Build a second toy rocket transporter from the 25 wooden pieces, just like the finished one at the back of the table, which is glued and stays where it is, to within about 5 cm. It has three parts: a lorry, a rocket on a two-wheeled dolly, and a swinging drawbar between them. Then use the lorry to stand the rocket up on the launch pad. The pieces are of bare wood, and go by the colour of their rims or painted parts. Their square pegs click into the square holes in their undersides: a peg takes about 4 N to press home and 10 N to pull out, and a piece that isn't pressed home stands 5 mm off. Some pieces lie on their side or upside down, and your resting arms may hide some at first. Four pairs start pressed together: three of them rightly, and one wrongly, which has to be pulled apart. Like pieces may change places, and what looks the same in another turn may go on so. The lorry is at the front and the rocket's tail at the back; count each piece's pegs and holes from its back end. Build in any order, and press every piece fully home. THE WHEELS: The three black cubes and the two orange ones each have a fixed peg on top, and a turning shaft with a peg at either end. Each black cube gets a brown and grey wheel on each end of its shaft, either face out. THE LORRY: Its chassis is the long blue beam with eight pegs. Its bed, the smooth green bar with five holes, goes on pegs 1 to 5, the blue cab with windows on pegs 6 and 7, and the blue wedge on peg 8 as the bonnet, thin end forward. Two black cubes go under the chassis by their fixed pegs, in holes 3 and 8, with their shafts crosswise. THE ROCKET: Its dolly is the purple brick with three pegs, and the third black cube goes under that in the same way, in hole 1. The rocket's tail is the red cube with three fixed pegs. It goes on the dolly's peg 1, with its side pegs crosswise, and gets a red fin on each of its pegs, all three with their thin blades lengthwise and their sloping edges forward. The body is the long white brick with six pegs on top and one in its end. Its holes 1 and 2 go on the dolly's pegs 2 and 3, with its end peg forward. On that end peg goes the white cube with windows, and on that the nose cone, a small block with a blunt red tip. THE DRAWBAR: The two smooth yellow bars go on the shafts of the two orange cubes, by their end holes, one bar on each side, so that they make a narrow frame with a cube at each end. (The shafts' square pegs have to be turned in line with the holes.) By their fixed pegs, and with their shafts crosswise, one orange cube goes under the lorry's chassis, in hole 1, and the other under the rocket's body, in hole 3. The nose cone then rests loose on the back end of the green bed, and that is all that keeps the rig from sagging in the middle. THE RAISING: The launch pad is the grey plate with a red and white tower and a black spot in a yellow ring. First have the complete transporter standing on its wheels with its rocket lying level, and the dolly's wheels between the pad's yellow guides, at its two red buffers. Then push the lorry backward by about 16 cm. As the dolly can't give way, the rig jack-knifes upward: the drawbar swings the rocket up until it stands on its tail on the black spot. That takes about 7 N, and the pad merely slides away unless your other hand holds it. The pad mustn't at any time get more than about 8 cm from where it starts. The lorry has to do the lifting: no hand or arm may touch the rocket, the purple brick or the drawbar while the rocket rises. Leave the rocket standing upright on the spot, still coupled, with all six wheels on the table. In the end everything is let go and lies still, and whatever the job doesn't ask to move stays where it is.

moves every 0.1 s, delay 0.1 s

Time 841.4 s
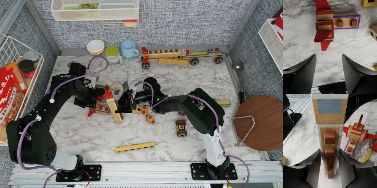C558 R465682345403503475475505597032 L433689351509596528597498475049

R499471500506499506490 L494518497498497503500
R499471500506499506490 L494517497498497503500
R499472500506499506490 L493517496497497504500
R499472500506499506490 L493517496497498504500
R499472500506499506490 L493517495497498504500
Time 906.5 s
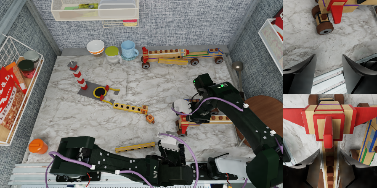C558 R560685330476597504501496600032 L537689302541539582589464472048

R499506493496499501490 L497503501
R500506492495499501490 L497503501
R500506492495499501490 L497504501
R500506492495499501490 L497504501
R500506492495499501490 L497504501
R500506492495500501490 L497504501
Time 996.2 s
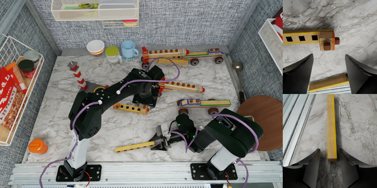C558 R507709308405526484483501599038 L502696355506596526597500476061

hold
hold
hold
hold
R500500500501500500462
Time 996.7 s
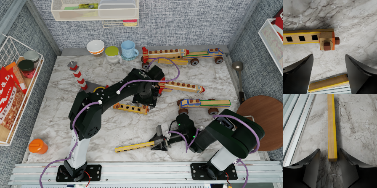C558 R507709308405526484484501599038 L502696355506596526597500476061

R500500500501500500462
R500500500501500500476
R499500500501499500485
R499500500501499500484
R499500500500499500484
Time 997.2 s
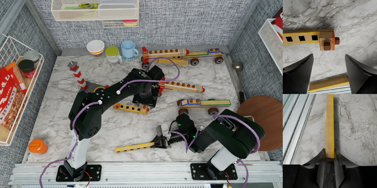C558 R507709308405526484484501599016 L502696355506596526597500476061

R499492500 L495495500498492499509
R500484500 L491490499496485497509
R498477503503500501490 L486486498494478495507
R496473508507500501490 L483482497493474494500
R492482515514502501490 L481478497492471493500
R489489523520503500490 L481473496492470493500
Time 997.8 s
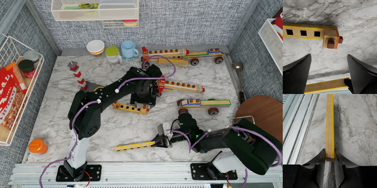C558 R507702309404525486485496599016 L498695355503598522600498496069

R487493527526503501490 L483470494493470492500
R486492531529504501490 L484469493493471492500
R484487535532504503490 L484471492493471493500
R483484536534504503490 L483472492492470493500
R483481538535505504490 L483473493492470494500
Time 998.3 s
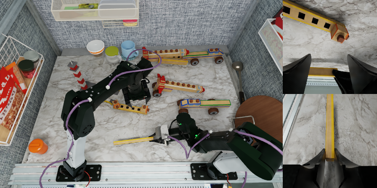C558 R506703314405530496488474596016 L493688355503599517596493527069

R483476538536505504490 L483474492492470494500
R483472538537505505490 L483473492492470494500
R483469538537506505490 L483473491492470494500
R484467538538506505490 L483472491492470494500
R485465537537507504490 L483473491492470495500
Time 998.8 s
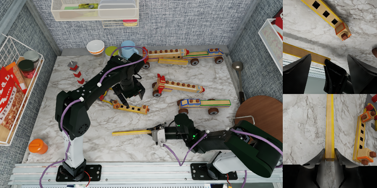C558 R503700324405529512492442581016 L487681354503600509579492561069

R486462536538507504490 L483473490492470495500
R486459535538507504490 L483474490491470495500
R488458534537508504490 L482475489491470496500
R489457533537509504490 L482475490491469496500
R490455531536509504490 L483478489491470496500
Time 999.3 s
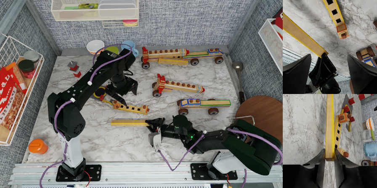C558 R501695331407525527495419559016 L482675353504600504556494583069

R491453530537510503490 L484480489491471496500
R492451528536511503490 L488490489492479497500
R493451526534511503490 L492498490494486498500
R494456522528509504490 L496503490495492499500
R496459519525508504490 L497505490496496499500
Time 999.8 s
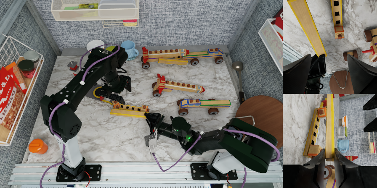C558 R500687337410517541495405530016 L478672353506600501533497594069

R496462517522507504490 L497503490496497499500
R495463514520507504490 L497501491497498499500
R494465513518506505490 L498499492498498499500
R495468512517506505490 L497499492498499499500
R495472511516505505490 L497499492
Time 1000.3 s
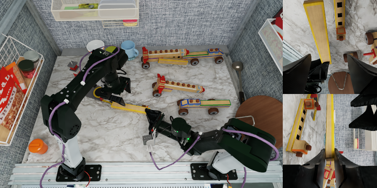C558 R501682340414512549494401513016 L478673352505600499531499595069

R495477510514504506490 L497499492498499499500
R494480508511503506490 L498500492497499499500
R494481507510502507490 L498500492497499498500
R495478505509501507490 L498500492497499498500
R495477505508501507490 L498500492
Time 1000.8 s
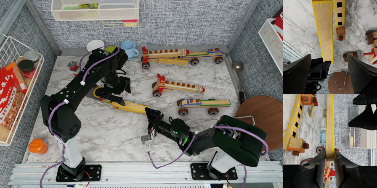C558 R501683342416510553493401507016 L478673352505600499531499595069

R495477504507501507490 L497500492
R496478504507501506490 L497500493
R495479504507501506490 L497499494
R495479504507500506490 L497499495
R495479504506500506490 L497499496
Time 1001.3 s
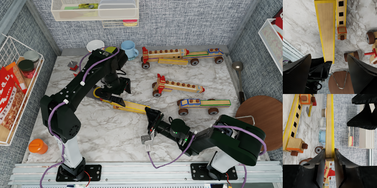C558 R501683342416509553493400506016 L478673351506600498531500595069

R495479504506500506490 L497499496
R495479504506500506490 L497499496
R495480504506500506490 L497499496
R495479504506500506490 L497499496
R495479504506500506490 L497499496
R495479504506500506490 L497500496
R495479504506500506490 L498500497
R495479504506500506490 L499501498
R495480504506500506490
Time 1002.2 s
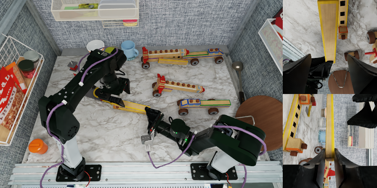C558 R501682342416508553494400505016 L478672350507600498530500595069

R496483503505500505490
R498490502503500504490
R499496501
R499499501
hold
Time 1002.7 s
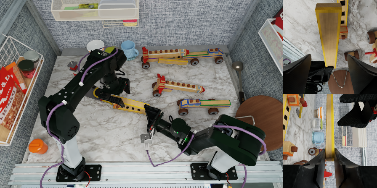C558 R500677343415501553499400501016 L478672350507600498530500595069

hold
R499501501
hold
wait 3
L500506500
L500511500
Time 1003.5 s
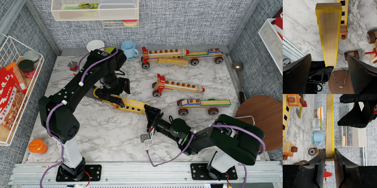C558 R500677343415501553499400501016 L478673350507600497530500595069

L500515501
L501514503502499499500
L503511505503499498500
L503508506504499498500
L504503506504499498500
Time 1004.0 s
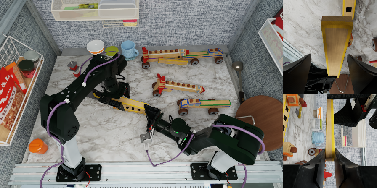C558 R500677343415501553499400500016 L477679349505600494529505596069

L504502506504500498500
L504503505503500498500
L503503504503500498500
L503503503503500498500
L503503503503500498500
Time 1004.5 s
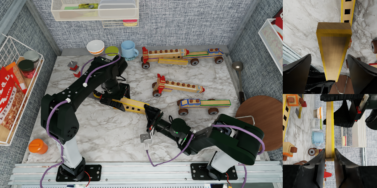C558 R500677343415501553499400500016 L477682349506600495529504596069

L503500503503500498500
L503498503503500498500
L503496503503500498500
L503496503
L503496502
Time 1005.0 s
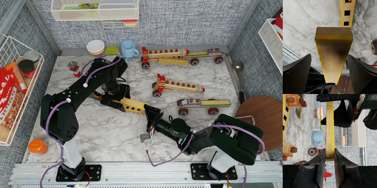C558 R500677343415501553499400500016 L477683350506600495528503596069

L503496502
L503496502
L502496502
L502496502
L502496502
L502496502
L502496502
L502497502
L502498501
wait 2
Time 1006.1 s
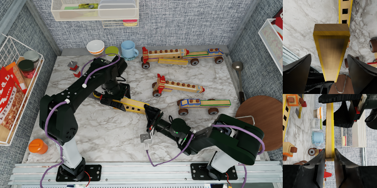C558 R500677343415501553499400500016 L477682350507600497528501596069

hold
hold
L501500500500500500460
L501500500500500501460
L501500500500500501460
L501500499499501500468
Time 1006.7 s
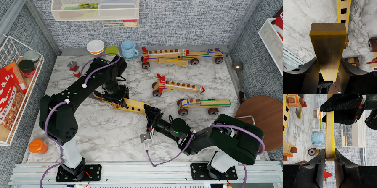C558 R500677343415501553499400500016 L478682351508600498528500596032

L500500499499501500469
L500500499499501501469
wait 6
R500501501500501500518
R500500501500501500518
R500501501500501499517
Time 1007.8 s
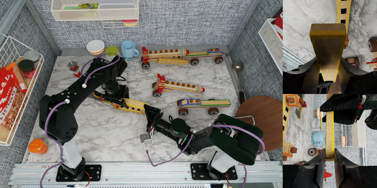C558 R500677343415500553500400500024 L478682351508600498528500596032

R500501500
R499502499 L500503500
R499502498 L500503500
R499502498 L500502500
R511502490499499499500 L495502503500504500490
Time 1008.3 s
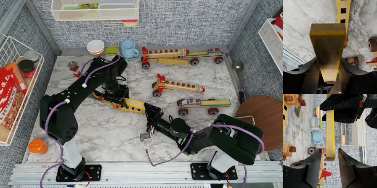C558 R500677343416500554500400500033 L478682351508600498528500596031

R524503482 L491503507501509500490
R523505480492501501500 L492503507502517501490
R518509482485504503500 L494504507502522501490
R504513490479506504500 L498504505503527501490
R499524492474508503500 L499505503503529502490
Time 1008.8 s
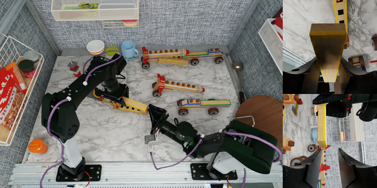C558 R505673339417497556506400504033 L477683353507600498541499591031

R497529497472510502500 L499505502503530502490
R496525499472512504500 L499504502503530503490
R496521500473513506500 L498504503503530503490
R496520499473514507500 L498505502503531503490
R497520499473515507500 L499505501503531503490
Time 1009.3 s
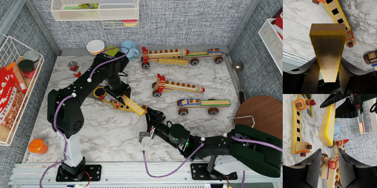C558 R502678338423508563517407531033 L477684355507600498568497574031

R497520498474516507500 L499505500503532503490
R497521498475517508500 L500505501503532504490
R498523497476517508500 L500505502503532504490
R497526497476518508500 L500505502503531504490
R498527497477518507500 L499505502503531503490
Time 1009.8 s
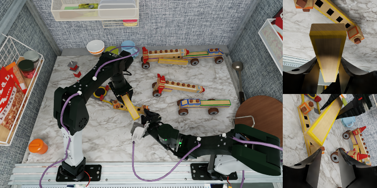C558 R498680338433515573537422551033 L478685355505600498589497546031

R497525497479519508500 L498505502503531503490
R498523497480520509500 L499504503503531503490
R498523496481520510500 L499505503503531503490
R499523496483521511500 L500505503502531504490
R499522496485521511500 L499505503502531504490
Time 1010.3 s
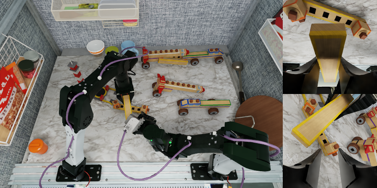C558 R493685337448524582563445556033 L479686356503600499599497510031

R499523495486522511500 L500504504502531503490
R499521495488522512500 L499504503502531503490
R499520496490522513500 L499504504502531503490
R500519496492522514500 L500504504502532503490
R500519496494523514500 L500505504502532503490
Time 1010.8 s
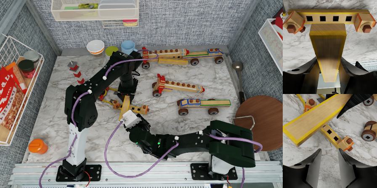C558 R489690337462527588582466546033 L480687357501600499598498480031

R500518496496522515500 L500505504502531503490
R499517496498522515500 L500505504502531503490
R501516496500521515500 L501504505502531503490
R502515496502520515500 L501504506502531503490
R503514496504518513500 L501504505502531503490
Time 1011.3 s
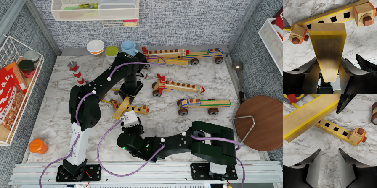C558 R484694336478523595596490525033 L481689358500600499585500447031

R504513496505516512500 L500504505502531503490
R505516497504512507500 L500504505502531503490
R506518498503509503500 L501505506502531503490
R507513499502505500500 L501506506501531504490
R507508499502503498500 L501506505501531504490
